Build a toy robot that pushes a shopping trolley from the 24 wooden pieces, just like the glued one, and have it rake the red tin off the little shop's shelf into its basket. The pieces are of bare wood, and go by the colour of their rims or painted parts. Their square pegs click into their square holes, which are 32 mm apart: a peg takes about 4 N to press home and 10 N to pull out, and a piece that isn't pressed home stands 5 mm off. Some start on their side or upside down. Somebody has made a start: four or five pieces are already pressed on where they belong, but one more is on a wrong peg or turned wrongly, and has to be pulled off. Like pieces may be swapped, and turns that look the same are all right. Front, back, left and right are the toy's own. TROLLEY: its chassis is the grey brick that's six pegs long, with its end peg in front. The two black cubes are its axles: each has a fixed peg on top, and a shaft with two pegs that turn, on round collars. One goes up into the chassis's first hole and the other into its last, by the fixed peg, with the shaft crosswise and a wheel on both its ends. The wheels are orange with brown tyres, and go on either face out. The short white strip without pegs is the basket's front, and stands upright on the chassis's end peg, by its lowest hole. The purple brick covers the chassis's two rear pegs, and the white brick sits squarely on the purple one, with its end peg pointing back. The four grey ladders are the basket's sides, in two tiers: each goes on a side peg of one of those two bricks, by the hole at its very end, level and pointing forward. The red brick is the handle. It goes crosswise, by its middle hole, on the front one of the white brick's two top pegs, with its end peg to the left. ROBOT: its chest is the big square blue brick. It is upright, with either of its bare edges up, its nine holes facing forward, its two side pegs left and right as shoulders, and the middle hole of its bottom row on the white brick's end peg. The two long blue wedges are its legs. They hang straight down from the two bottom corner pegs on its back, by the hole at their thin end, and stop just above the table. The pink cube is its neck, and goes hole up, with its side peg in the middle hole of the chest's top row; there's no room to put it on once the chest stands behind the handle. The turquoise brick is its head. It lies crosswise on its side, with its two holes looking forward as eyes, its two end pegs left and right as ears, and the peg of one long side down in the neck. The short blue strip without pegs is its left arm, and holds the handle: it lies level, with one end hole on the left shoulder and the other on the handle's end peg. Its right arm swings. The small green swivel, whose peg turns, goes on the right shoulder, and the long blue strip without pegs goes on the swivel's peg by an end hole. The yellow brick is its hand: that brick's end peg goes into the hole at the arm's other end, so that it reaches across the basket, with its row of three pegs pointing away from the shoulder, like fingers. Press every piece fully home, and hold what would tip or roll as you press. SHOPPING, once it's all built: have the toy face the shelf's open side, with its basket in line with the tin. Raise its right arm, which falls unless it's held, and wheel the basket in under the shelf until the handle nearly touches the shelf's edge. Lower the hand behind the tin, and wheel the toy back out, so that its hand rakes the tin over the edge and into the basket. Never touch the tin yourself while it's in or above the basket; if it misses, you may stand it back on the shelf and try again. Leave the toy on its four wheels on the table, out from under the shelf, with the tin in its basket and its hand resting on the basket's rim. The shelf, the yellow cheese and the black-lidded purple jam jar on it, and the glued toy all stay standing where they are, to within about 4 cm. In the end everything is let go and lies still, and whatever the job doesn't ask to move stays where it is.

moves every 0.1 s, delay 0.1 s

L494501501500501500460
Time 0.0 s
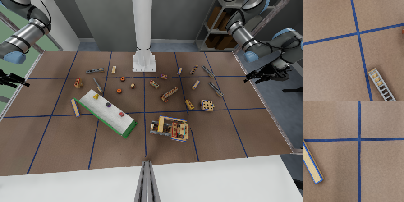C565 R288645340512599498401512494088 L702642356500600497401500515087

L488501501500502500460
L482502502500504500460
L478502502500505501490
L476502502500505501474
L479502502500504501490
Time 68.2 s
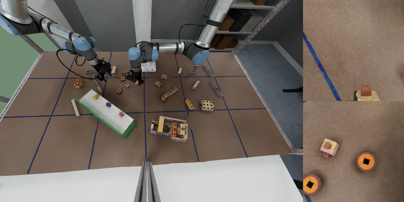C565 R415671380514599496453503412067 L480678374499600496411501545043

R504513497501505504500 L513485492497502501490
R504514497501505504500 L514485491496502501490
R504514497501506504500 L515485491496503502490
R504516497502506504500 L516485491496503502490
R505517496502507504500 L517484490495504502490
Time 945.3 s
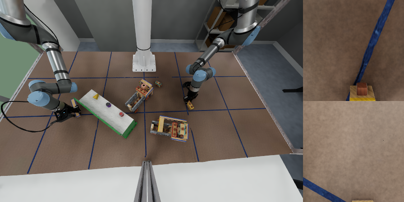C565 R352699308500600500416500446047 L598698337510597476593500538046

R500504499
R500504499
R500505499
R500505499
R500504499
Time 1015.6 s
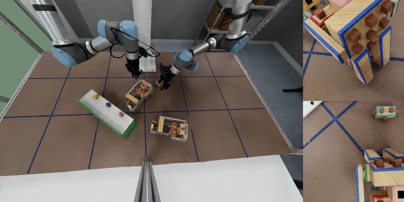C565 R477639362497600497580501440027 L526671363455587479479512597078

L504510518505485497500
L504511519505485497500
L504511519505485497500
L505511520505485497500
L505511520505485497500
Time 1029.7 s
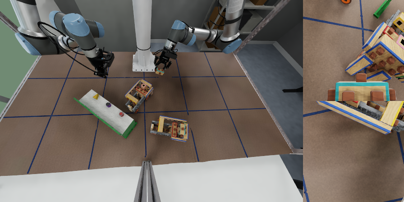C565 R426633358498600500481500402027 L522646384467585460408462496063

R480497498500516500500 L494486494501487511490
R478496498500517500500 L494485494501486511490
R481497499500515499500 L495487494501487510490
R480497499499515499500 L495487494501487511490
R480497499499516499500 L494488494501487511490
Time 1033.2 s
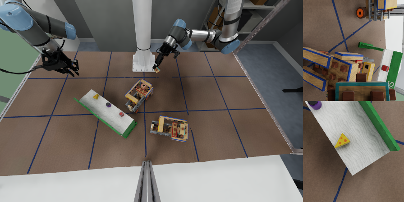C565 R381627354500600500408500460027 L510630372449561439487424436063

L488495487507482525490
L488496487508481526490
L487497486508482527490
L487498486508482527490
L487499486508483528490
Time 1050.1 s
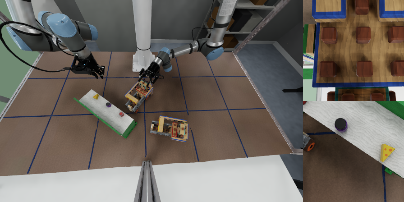C565 R420632353500600500400500502031 L490643348445526421582499443072

R524503501500510500500
R524503501500510500500
R524504501500510500500
R524504500500510500500
R523504500501509500500
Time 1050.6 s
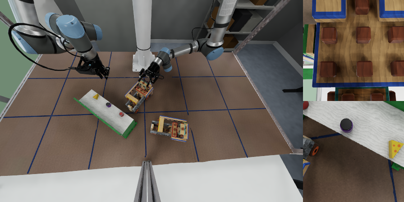C565 R427632353501600500401500512031 L490643348445526421582499443072

R523504500501509500500 L501500502
R523503500501509500500 L502500503
R523503500500509500500 L503499505
R524503500500510500500 L504498506
R524504500500510501500 L505497506
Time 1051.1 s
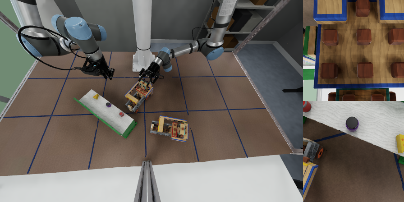C565 R434633353501600501402501521031 L490643349445526421582499442072

R525504500500510501500 L505496506
R524504500500509501500 L506496505
R524504500500509500500 L506496506
R524504501500509500500 L507496507
R524504501500509500500 L507496508
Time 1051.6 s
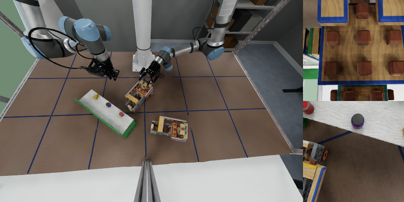C565 R441634353500600501405500531031 L491642351445526421582499442072

R525503500500509500500 L508496509
R525503500500509500500 L508496509
R525503500500508500500 L508495509
R525504500500508500500 L508495509
R522503500500507500500 L507495508
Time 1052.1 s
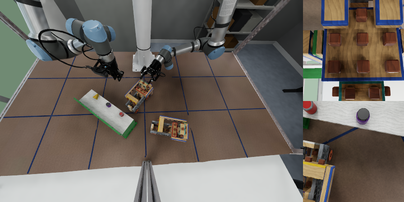C565 R449635353500600501408500539031 L493641354445526421582499442072

R522503500500507500500 L507494509
R522503500500507500500 L508492509
R523503500500507500500 L508490509
R524503500500507500500 L508489509
R523503500500506500500 L508489509
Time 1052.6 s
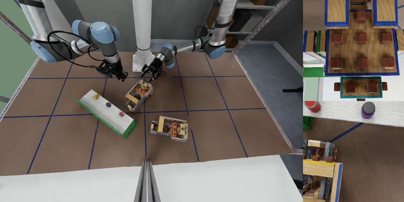C565 R456636353501600501412500547031 L496639357445526421582499442072

R522503500500506500500 L508489509
R520503500500505500500 L507490508
R518503500500505500500 L507490507
R517503500500504500500 L506491506
R514502501500503500500 L505493505
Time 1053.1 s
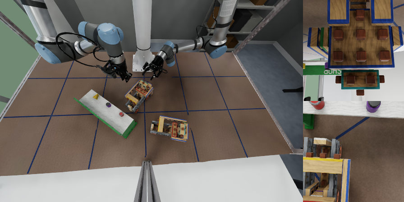C565 R461637353501600500414500551031 L497637359445526421582499442072

R512502501500503500500 L504493504
R511502501 L504493503
R510502500 L504492503
R510502500500502500500 L504492502
R509501500 L503492502
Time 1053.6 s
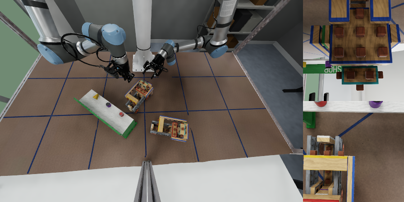C565 R465637353501600500415500553031 L498635360445526421582499442072

R509501500 L503493502
R508501500500502500500 L503493502
R507501500 L503494501
R507501500 L502494501
R506501500 L502494501
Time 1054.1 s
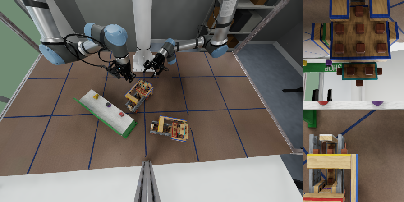C565 R467638353501600500416500555031 L499633361445526421582499442072

R506501501 L502495501
R505501501 L502495501
R505501501500501500500 L502495501
R505501500 L502495501
R505501500 L502495500
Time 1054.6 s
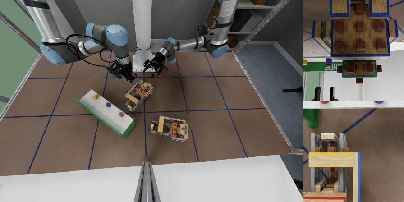C565 R468638353501600500417500555031 L499632362445526421582499442072

R505501500 L502496500
R505501500 L502496500
R504501500500501500500 L502496501
R504501500 L502496501
R504501500 L502496501
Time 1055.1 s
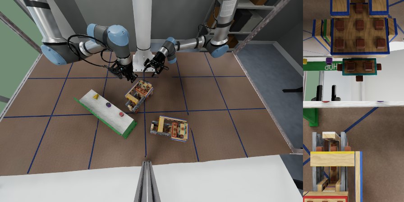C565 R470638353501600500417500556031 L499631362445526421582499442072

R503501501 L502497500
R502501501 L502498500
R502500501 L501498500
hold
hold
hold
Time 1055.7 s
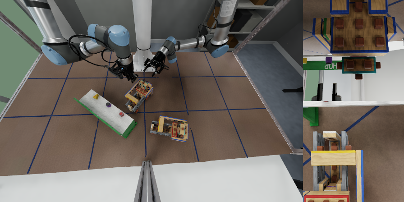C565 R470638353501600500417500556031 L500631362445526421582499443072

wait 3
R497505497
R495510494
R493515491
R492518489
R492517488
R492517488
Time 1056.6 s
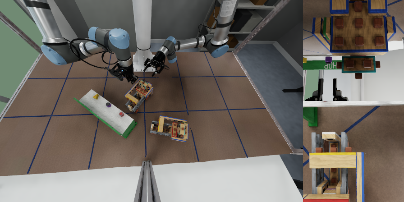C565 R469642351501600501417500556031 L500631362445526421582499443072

R491517488
R491518487
R491519487
R490520486
R490520486
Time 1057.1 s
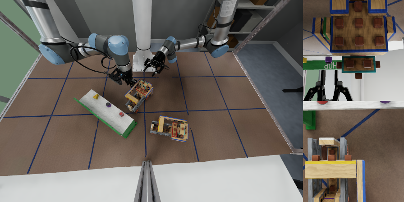C565 R467647348501600501417500556031 L500631362445526421582499443072

R491517488
R493517490
R494516492
R495516494
R496516495
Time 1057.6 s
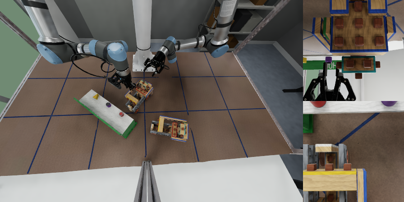C565 R465653345501600501417500556031 L500631362445526421582499443072

R496515496
R497514496
R498513497
R498512498
R498511499
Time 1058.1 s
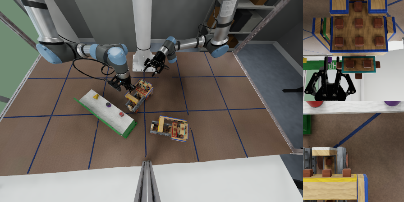C565 R464656344501600500417500556031 L500631362445526421582499443072

R499510499
R499510500
R499509500
R499508500
R499507500
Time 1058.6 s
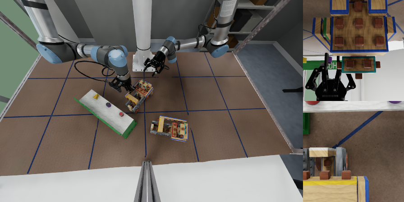C565 R464659344501600500417500556031 L500631362445526421582499443072

R499506500
R499506500
R499505500
R499505500
R499504500
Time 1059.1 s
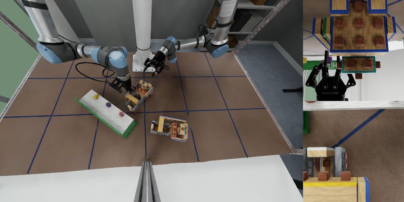C565 R464661344501600500417500556031 L500631362445526421582499443072

R499504500
R499505500
R499505500
R499505499
R499505499
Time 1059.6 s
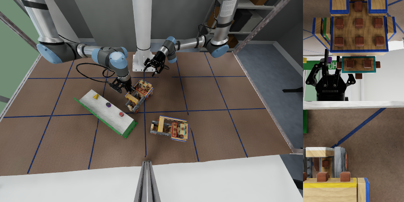C565 R464662344501600500417500556031 L500631362445526421582499443072

R499505499
R499505500
R499504500
R499503500
R499502500500500500469
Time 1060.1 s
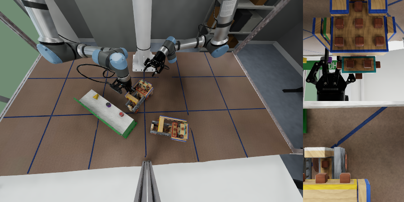C565 R464663344501600500417500556031 L500631362445526421582499443072

R499501500500500500469
R499501500500500500469
hold
R500500500500500500476
R500500500500500500484
